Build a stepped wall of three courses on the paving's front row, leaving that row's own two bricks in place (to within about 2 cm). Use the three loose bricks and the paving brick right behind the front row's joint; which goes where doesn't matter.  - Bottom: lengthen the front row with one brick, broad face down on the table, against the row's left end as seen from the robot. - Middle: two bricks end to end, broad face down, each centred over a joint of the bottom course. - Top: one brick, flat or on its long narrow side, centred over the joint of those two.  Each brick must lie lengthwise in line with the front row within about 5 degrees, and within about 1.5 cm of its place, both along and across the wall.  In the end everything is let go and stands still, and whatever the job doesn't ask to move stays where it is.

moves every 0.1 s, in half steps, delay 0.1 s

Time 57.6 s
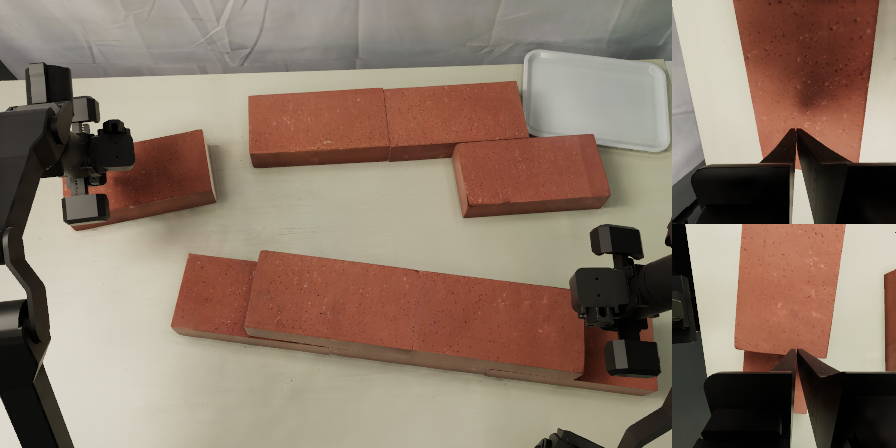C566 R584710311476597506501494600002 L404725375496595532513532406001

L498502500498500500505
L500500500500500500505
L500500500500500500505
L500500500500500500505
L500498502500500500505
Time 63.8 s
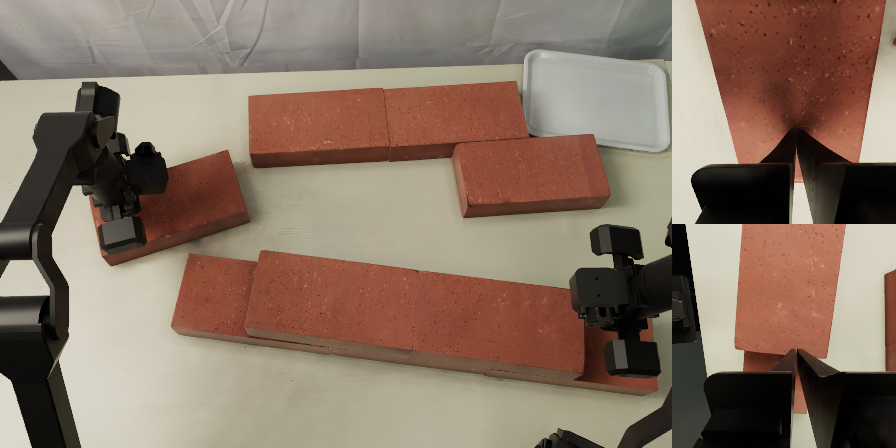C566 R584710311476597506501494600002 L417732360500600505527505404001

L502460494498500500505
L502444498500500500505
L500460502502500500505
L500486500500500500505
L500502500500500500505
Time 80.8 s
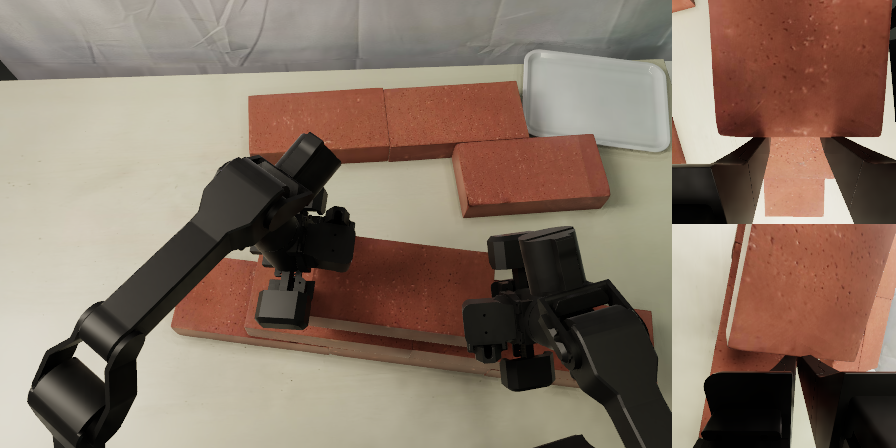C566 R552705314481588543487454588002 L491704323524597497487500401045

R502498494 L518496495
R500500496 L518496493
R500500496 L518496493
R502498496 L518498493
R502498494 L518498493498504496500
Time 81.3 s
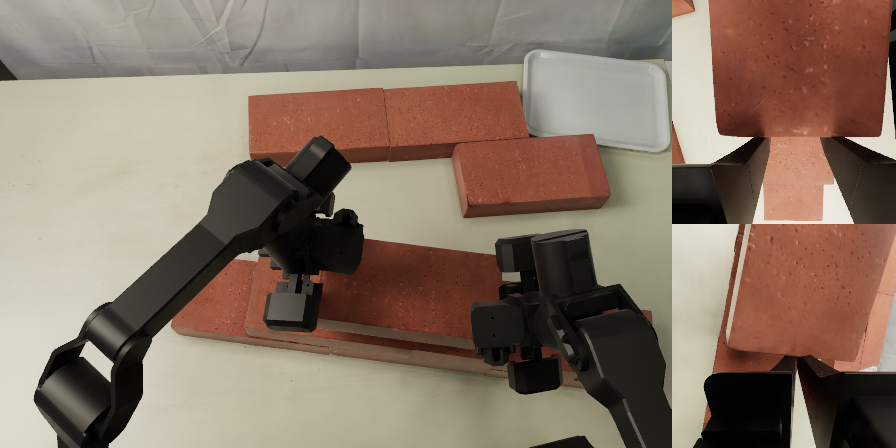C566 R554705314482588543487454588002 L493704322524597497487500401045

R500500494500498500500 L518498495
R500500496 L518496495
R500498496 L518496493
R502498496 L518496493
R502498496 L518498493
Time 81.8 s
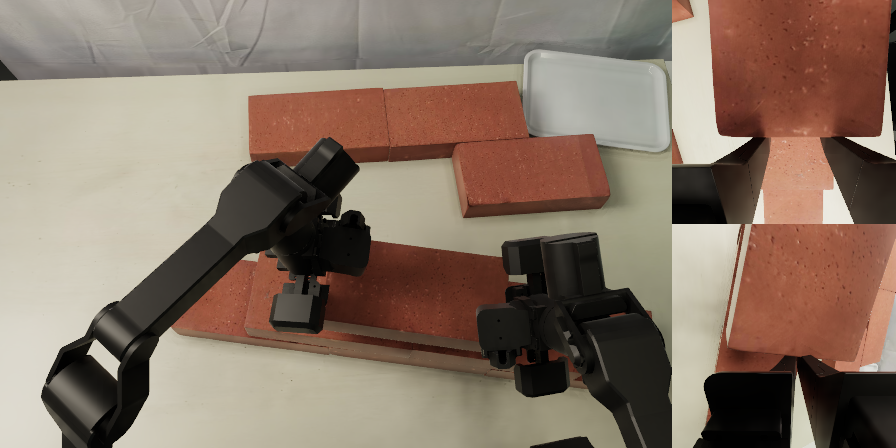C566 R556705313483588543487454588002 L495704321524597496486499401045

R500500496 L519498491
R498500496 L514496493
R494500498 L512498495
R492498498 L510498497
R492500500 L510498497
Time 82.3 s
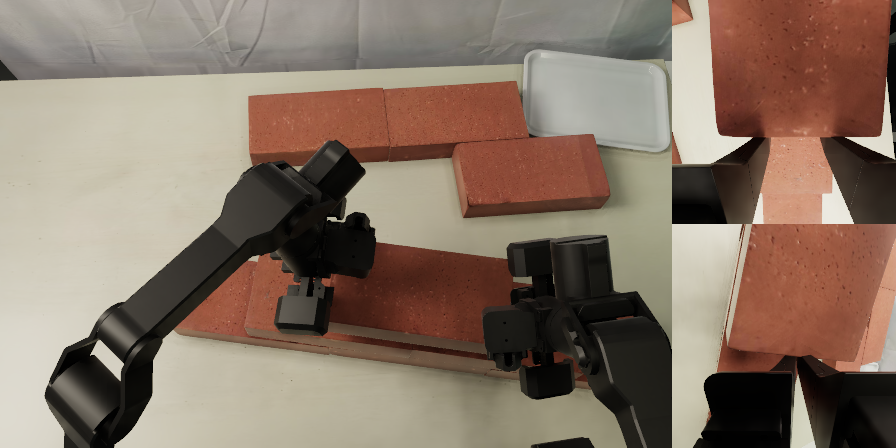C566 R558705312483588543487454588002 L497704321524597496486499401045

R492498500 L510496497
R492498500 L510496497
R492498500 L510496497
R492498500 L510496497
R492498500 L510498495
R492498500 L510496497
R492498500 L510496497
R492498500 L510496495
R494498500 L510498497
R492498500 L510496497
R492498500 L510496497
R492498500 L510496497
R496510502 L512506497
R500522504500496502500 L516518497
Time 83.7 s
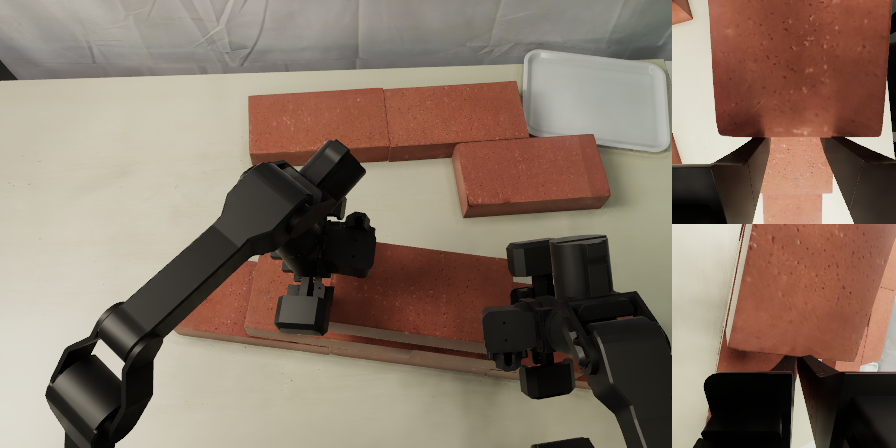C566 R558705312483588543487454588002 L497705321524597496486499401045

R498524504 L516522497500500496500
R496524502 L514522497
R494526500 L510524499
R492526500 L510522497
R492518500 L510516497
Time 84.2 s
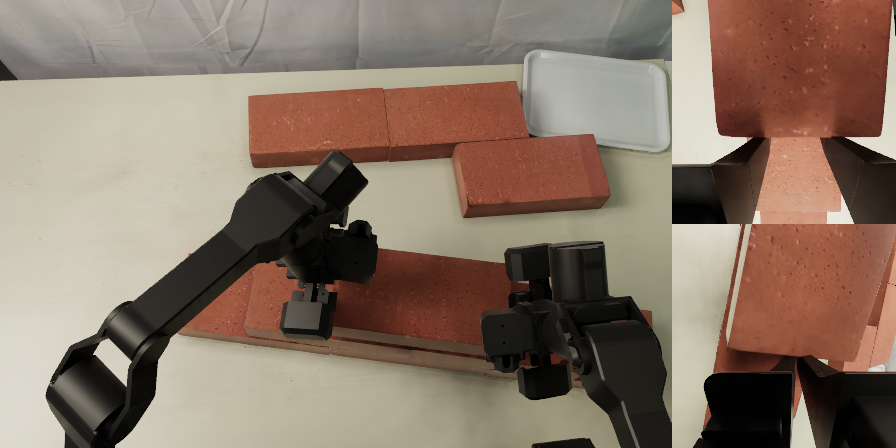C566 R559711313483589543486455588002 L498711321524597496487499401045

R492514500 L510510497
R492508498 L510504495
R492502498 L510498495
R504498496 L500494498
R514496497 L492494500
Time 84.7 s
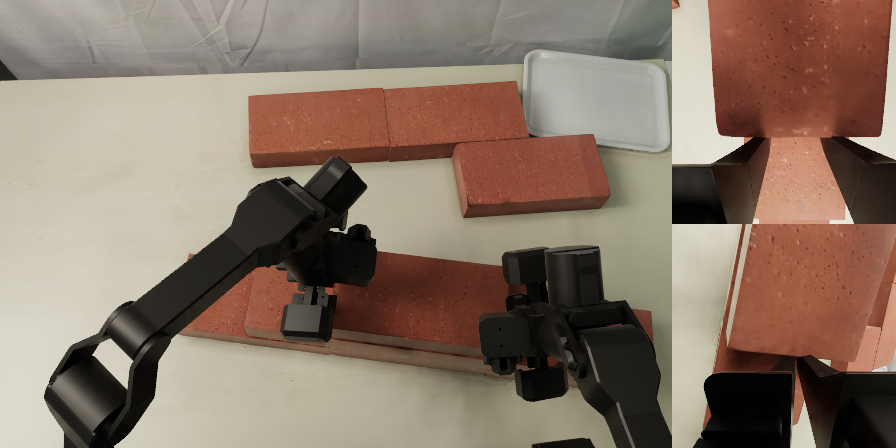C566 R559714313483588544486454588002 L498714321524597497487500401045

R516494497 L486492499
R518492497 L482490501
R518458495 L480460501
R516428495 L480430501
R524406495500506500540 L476406503502496498540
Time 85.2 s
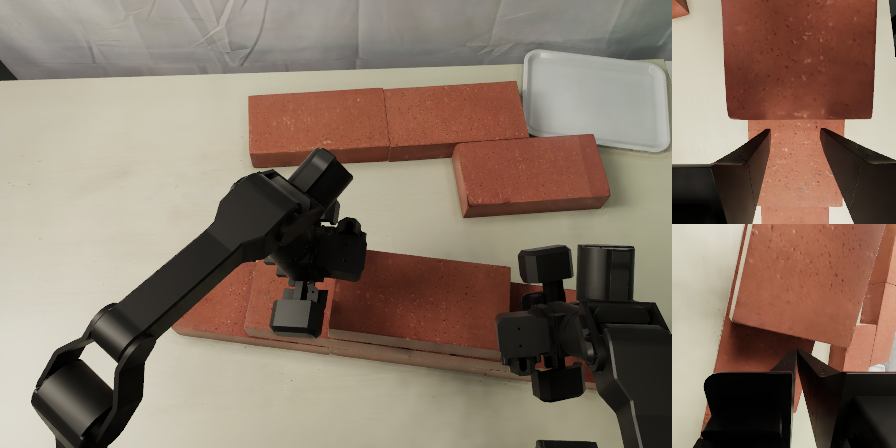C566 R562708312479588543486454588002 L495708322528596496486500401045

R532402494500514500540 L470402502504494496540
R520440497500510500540 L480438503504496498528
R504480498500504500540 L492478502502498500506
R500500500500500500534
R500500500500500500516
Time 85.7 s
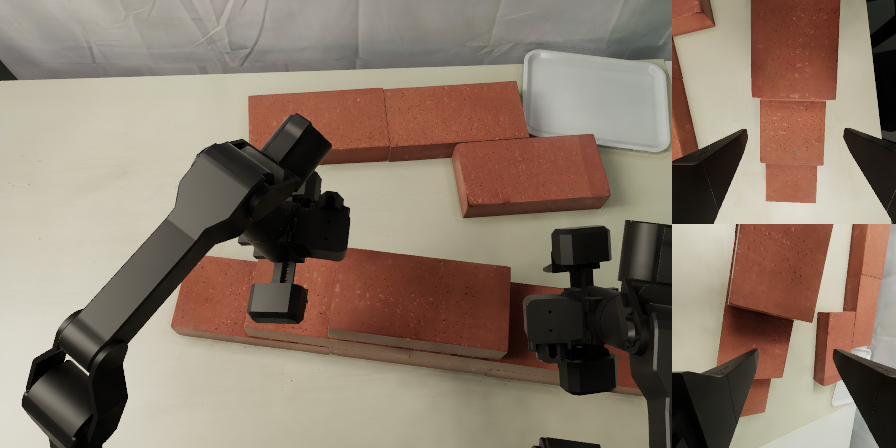C566 R567693311482588544491454588078 L490693322529596499489502401087

hold
hold
hold
hold
hold
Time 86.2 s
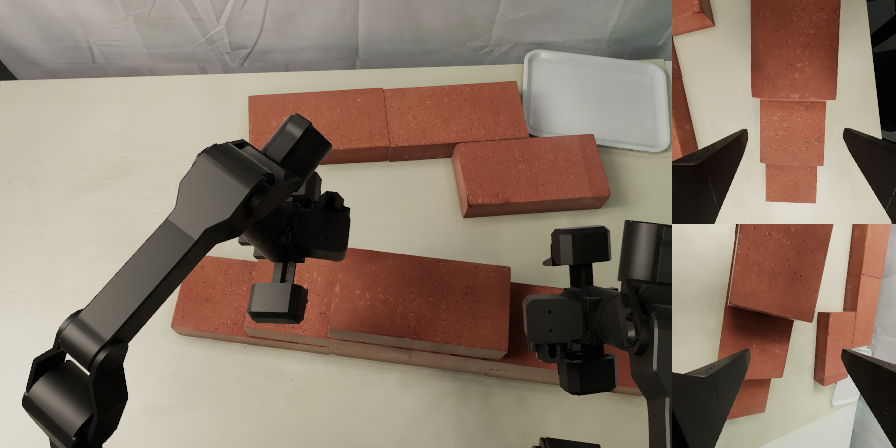C566 R567693311482588544491454588086 L490693322529596499489502401087

hold
hold
hold
hold
hold
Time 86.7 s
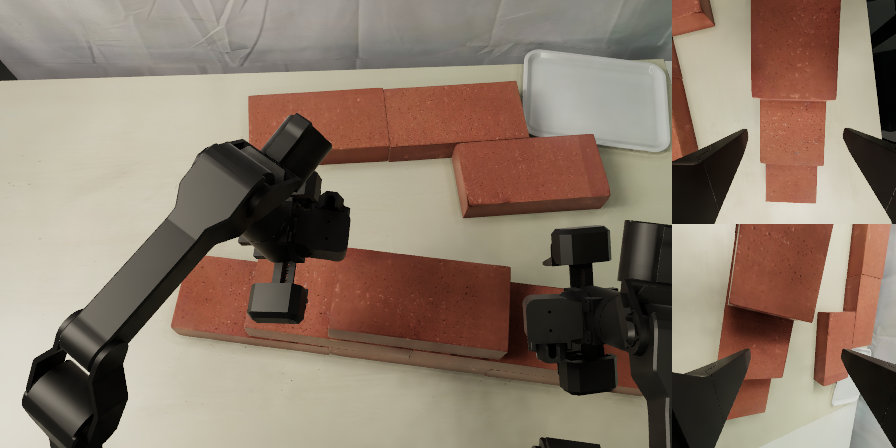C566 R567693311482588544491454588086 L490693322529596499489502401087

hold
hold
hold
hold
hold
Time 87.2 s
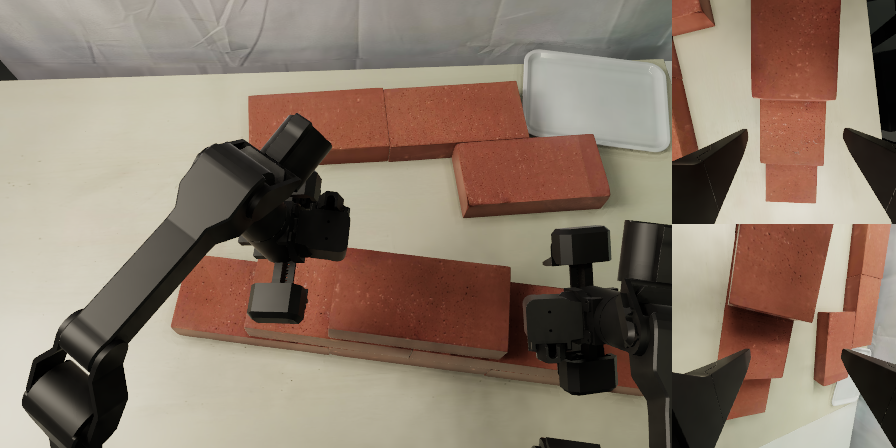C566 R567693311482588544491454588086 L490693322529596499489502401087

done
